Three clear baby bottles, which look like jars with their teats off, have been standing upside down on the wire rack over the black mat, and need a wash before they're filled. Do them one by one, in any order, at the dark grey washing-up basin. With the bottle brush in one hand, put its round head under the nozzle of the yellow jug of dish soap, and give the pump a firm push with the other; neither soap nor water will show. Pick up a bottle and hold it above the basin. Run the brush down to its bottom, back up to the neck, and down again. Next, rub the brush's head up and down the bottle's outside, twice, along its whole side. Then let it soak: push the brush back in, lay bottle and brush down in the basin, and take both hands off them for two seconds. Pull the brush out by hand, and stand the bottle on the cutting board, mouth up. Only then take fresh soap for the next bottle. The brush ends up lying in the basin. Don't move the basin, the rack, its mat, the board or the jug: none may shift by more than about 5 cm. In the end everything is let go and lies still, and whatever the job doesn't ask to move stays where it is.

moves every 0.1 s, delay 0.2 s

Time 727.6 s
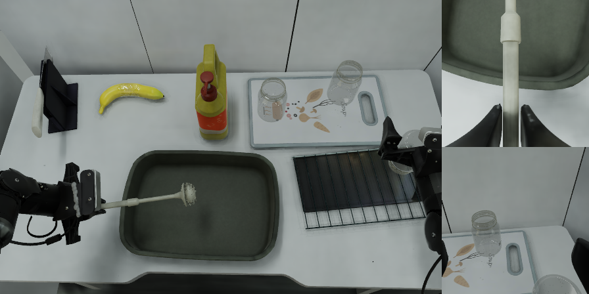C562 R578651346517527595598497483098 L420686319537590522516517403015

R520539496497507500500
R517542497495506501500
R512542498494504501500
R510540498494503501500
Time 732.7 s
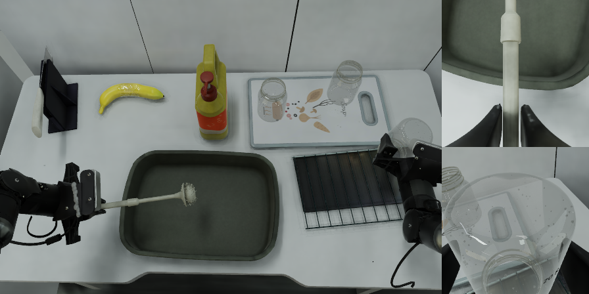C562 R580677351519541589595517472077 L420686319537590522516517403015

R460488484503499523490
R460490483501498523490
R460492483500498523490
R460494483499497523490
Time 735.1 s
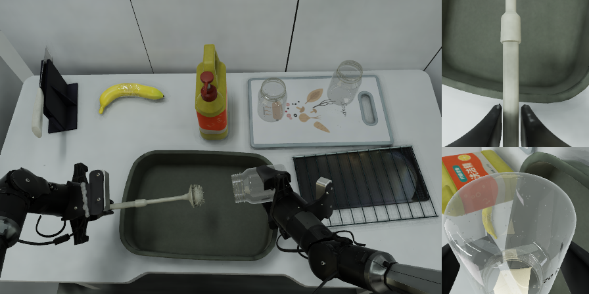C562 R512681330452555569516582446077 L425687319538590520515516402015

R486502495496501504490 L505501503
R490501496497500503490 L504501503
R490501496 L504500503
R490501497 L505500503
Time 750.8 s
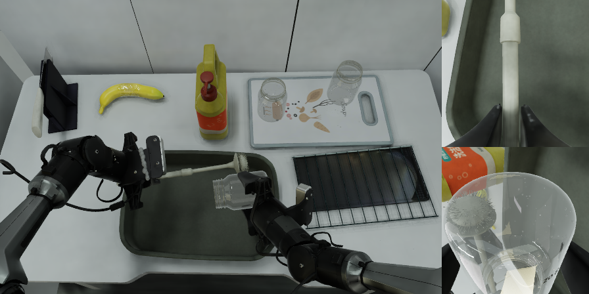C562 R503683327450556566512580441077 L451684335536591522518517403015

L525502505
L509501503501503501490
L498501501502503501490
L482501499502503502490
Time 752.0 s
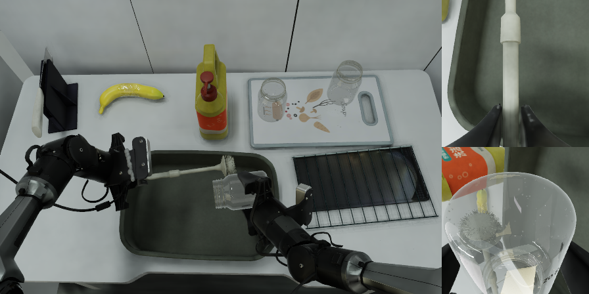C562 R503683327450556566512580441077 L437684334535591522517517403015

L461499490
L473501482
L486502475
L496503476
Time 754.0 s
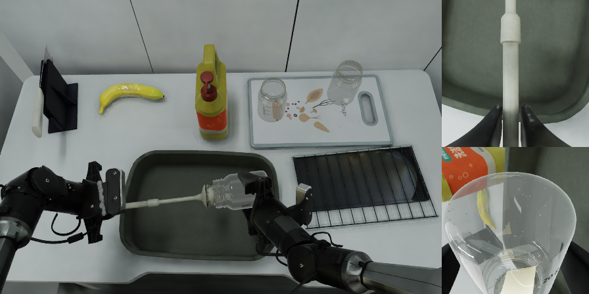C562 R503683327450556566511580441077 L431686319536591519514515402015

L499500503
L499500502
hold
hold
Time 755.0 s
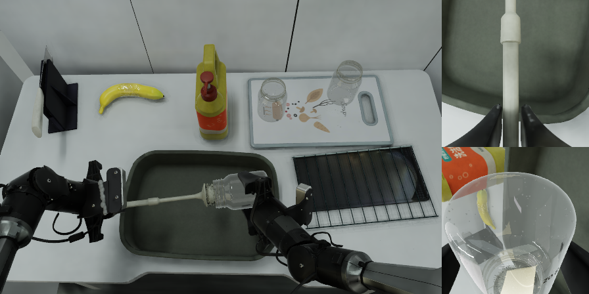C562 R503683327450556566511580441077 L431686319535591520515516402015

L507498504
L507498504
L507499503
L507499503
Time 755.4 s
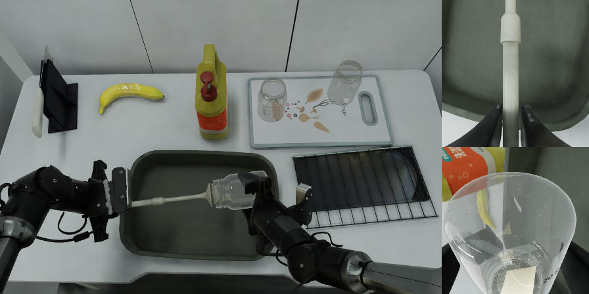C562 R503683327450556566511580441077 L434685319536591520515516402015

L506499503
L506499502
L504499502
L502499502
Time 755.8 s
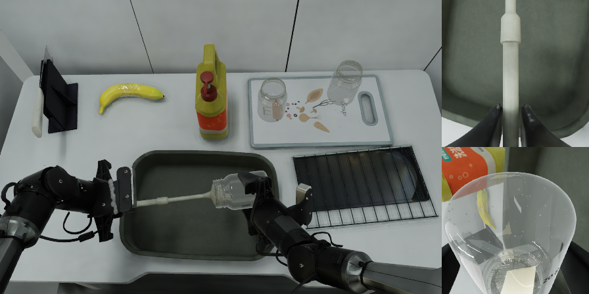C562 R503683327450556566511580441077 L436685319536591520515516402015

L500499502
L500499502
L500499502
L500499502
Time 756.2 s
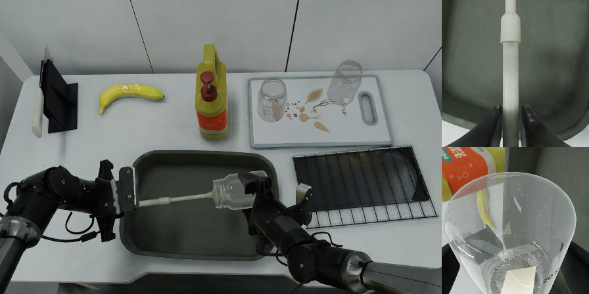C562 R503683327450556566511580441077 L436685320536591521515516402015

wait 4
L504501501
L508501501
L518501502
L525501503
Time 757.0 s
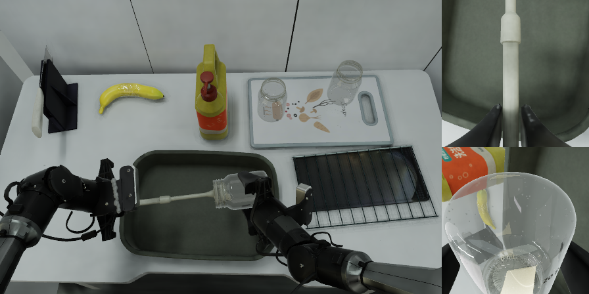C562 R503683327450556566511580441077 L437685320536591521515517402015

L531500505
L533500505
L533500506500499499490
L533501505
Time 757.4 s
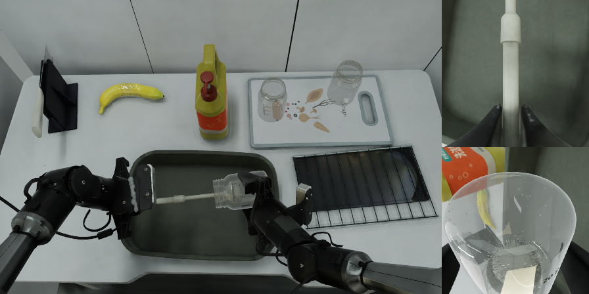C562 R503683327450556566511580441077 L446685321536591520514516402015

R500502501497500501490 L525504505
R500505502493500501490 L518507505500498499490
R498511503486499502490 L508514505499498499490
R496515503480497502490 L502519505498498498490
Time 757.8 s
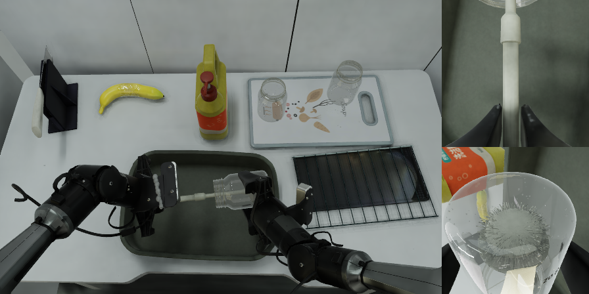C562 R504684328450557565511579440077 L456686322536591520514516402015

R496518503476497502490 L499524503497498497490
R496522502474497500490 L498527501496499497490
R496524501474497498490 L497527501496499497490
R496524501474496497490 L496526501496498497490
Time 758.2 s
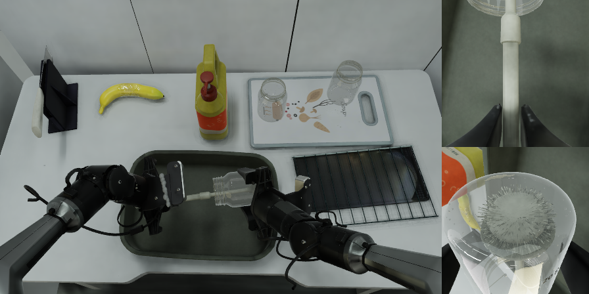C562 R503689331447568550511564424077 L457693324538591519516513402015

R497523501473496496490 L496526501496498497490
R498523500473497494490 L496526501495498497490
R499523500474496492490 L497526500495498496490
R499523499474496491490 L497526500495498496490
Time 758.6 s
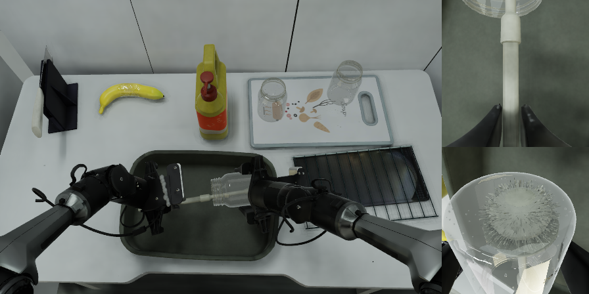C562 R501697333447580527515541410077 L456701325540590516518509402015

R500523499475496490490 L497526499495498496490
R500523498476496489490 L498526499495498496490
R501522496481497491490 L498525498495498496490
R502521495487499493490 L499524496495499496490
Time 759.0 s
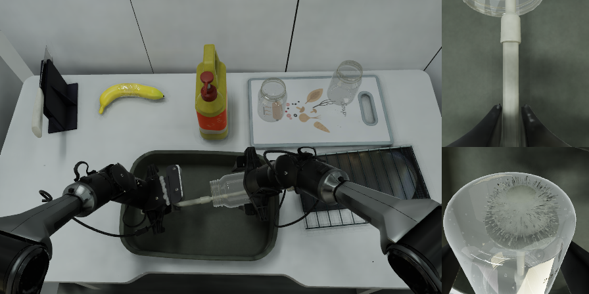C562 R500705335454589503523515404077 L456709326544589512520503402015

R502518495492500496490 L499519495496499497490
R501514495495501498490 L499515494496499498490
R501509496497501499523 L499509494497499498525
R501507496497501499523 L498505494498500499525
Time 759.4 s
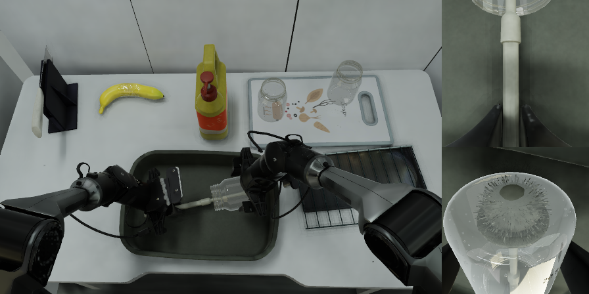C562 R500710335459591495525506403077 L456716326546588510521500402015

R501507496497501499518 L498503494499500499519
R501505496497501499500 L498503493
R503499496497501499500 L496499493
R505493496497501499500 L494495494
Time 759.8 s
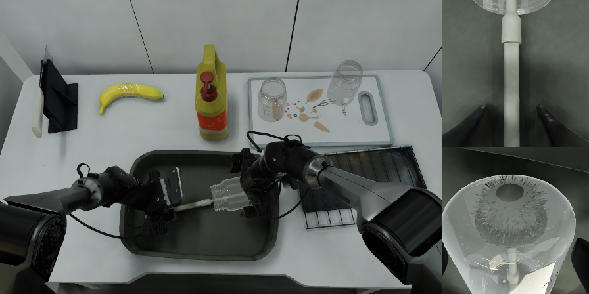C562 R500711335459591494525505403098 L456716326547588510522499402038

R509483497500497498500 L491486494
R511473497502494498500 L489477493
R509472498506488497500 L487472491
R506478498508484496500 L487471492
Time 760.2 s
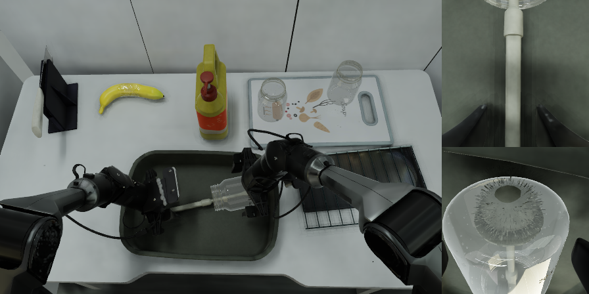C562 R502708334461592493528505404098 L453714326546588511523500403038

R504487497507486496500 L491478494
R502490496507484495500 L494483496
R500490495509482495500 L496487496
R499489495510478494500 L497490497
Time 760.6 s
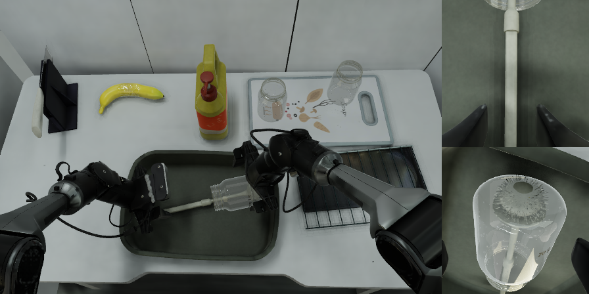C562 R503702336465594496541511410098 L450707325547588510523499403038

R499489495511477493500 L499493497
R498489495511477493500 L500495498
R498490495511477493500 L500495498
R498490496511477492500 L501495498
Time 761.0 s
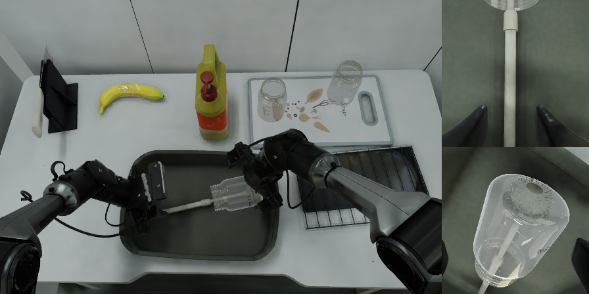C562 R501698337472596499562517423098 L449706325547588509523498403038

R499490496511477492500 L501496498
R499490496511477492500 L501497499
R499490496511477492500
R499489496511476491500
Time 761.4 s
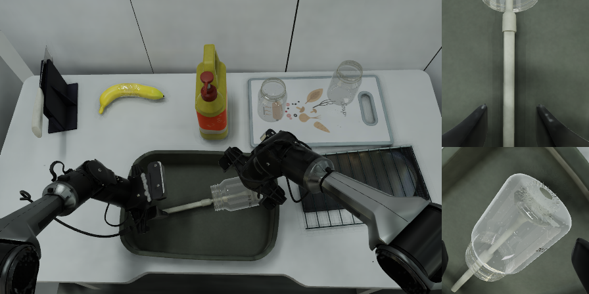C562 R499695336480598504580519443098 L449705324547588509522498403038

R498489497511477491500
R498489497510477491500
R499490497510477491500
R500491497508482492500
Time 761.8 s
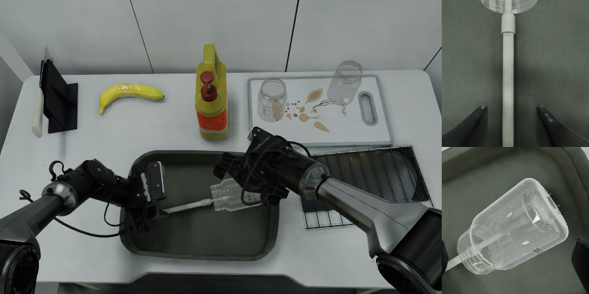C562 R496692336487598511593516467098 L449705324547588509522498403038

R500492497506486494500
R500494497507470492500
R499495497509453488500
R499495497511439485500
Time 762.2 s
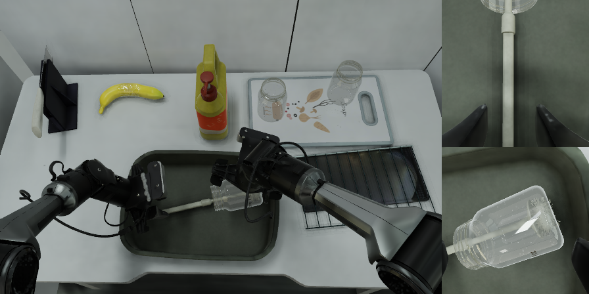C562 R495691335492598517599510488098 L449705324547588509522498403038

R499496497511434484500
R500496497511433484500
R500496496511433484500
R500496497511433484500
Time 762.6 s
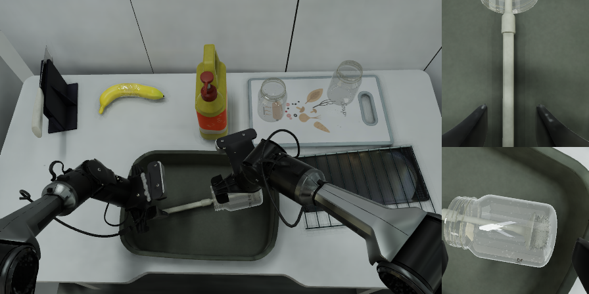C562 R491691331494597522583493555098 L449705324547588509522498403038

R500497497511433484500
R500497497511433483500
R500497497511433484500
R500497497507455489500
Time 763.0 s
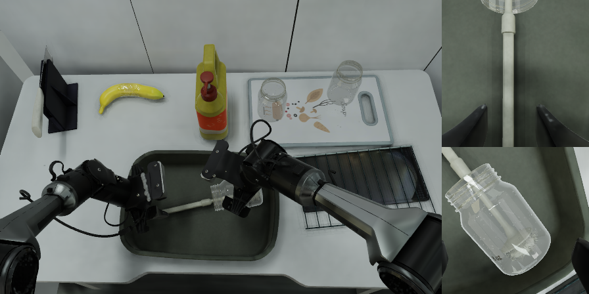C562 R491692324492596527521475595098 L449705324547588509522498403038

R500497497504476494500
R500497497501493498500
R500497498
R500497498
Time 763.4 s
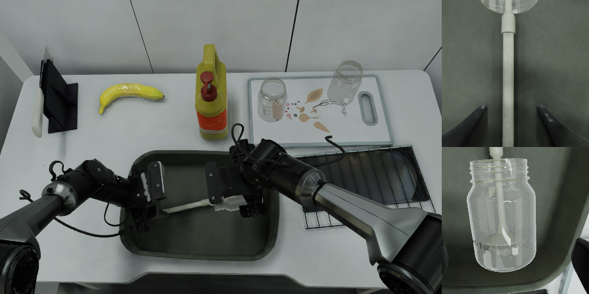C562 R493693322489595529481470593098 L449705324547588509522498403038

R500497498
R500497498
R499497498
R499498499
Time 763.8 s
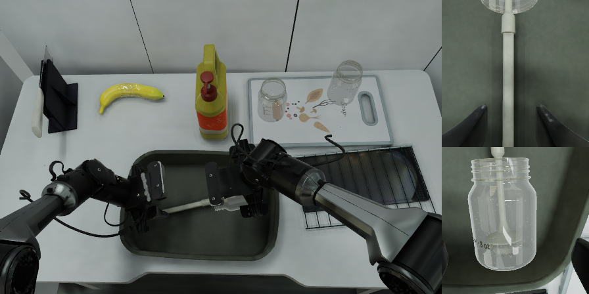C562 R493693322490595528481470593098 L449705324547588509522498403038

hold
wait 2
R499503500500500498500 L502503501500500501500
R499506500499501495500 L504507502
R498513500499502489500 L508514505502500502500
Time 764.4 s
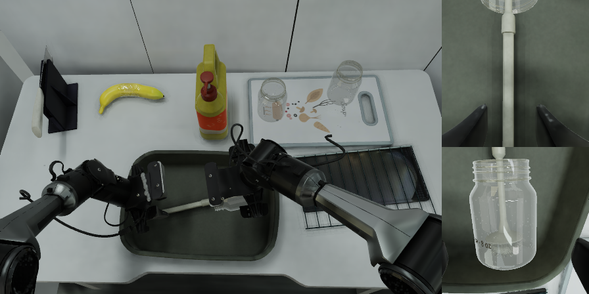C562 R493692321490595529480470593098 L449705324547588509522498403038

R498523500498503483500 L512521508503499503500
R499534501498504481500 L512522507503499502500
R501539503498504481500 L510522504
R504540505499503487500 L507521500
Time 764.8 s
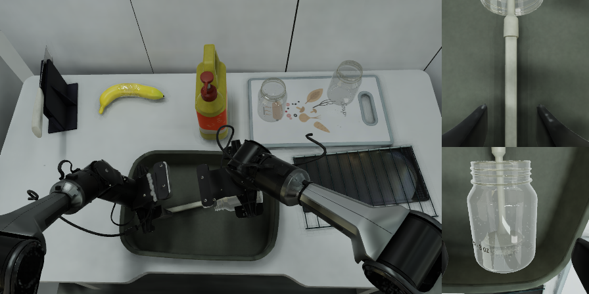C562 R491697322503596528477473593098 L452708327546588512523501403038

R505538506499502492500 L506520498
R505531505499502496500 L506520498
R505527504 L505520498
R504523504 L505519497
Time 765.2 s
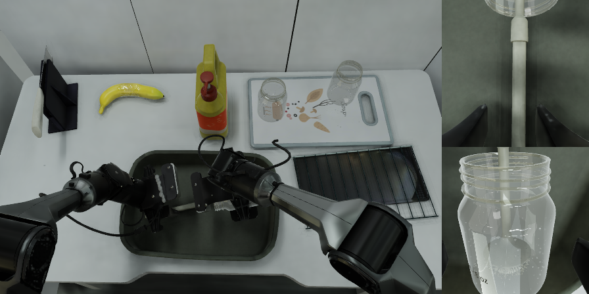C562 R491707323514595528476476594098 L454713328546588513524502403038

R505521503 L504517496
R506517502499501499460 L502512496499500502463
R507513501499502499460 L500509495499500502463
R506511500499502499470 L499507495499500502477
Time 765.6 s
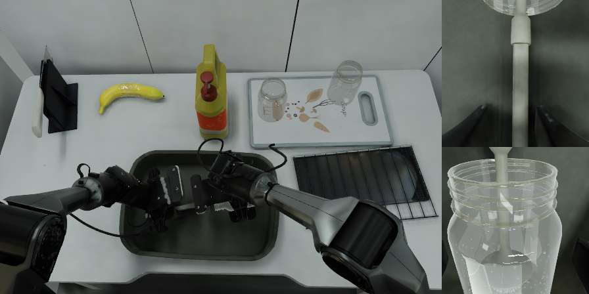C562 R491711324513595528475476594085 L456717328546588513523502403024

R506510500499502499480 L498506495499500501486
R506510500499501499480 L499506495499500501486
R506510500499501499480 L498506495499500501486
R506506500 L498502495
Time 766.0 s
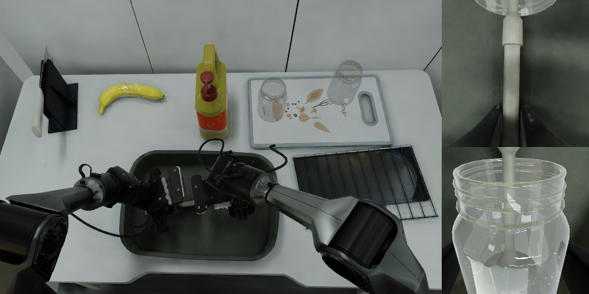C562 R491711324513595528476475594075 L456717328546588513523502403015

R506502500 L498498495
R506495500 L498488495
R506487500 L499479495
R505484500 L500478496
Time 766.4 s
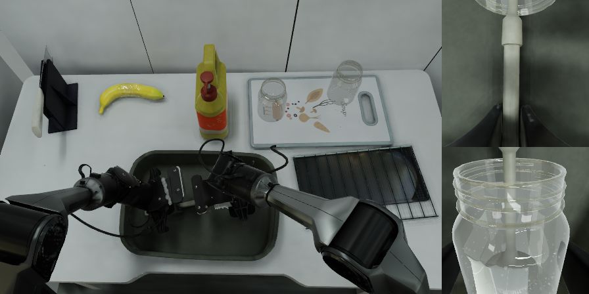C562 R491711324513595529476475594075 L456716328545588513524503403015

R503482499 L502480497
R499484500 L502487499
R498488501 L502492500
R497491501 L502495500
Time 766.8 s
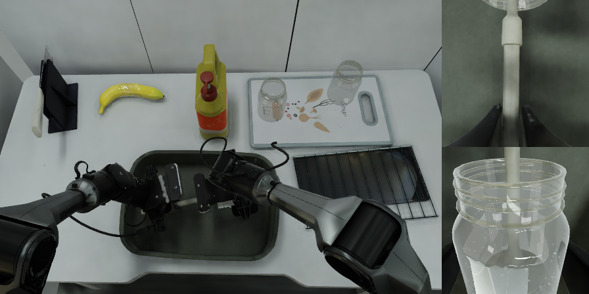C562 R493709324515595528476477594075 L455711327544589512524502403015

R498492500 L502496500
R498492500 L502496500
R498492500 L503496500
R498493500 L502497500
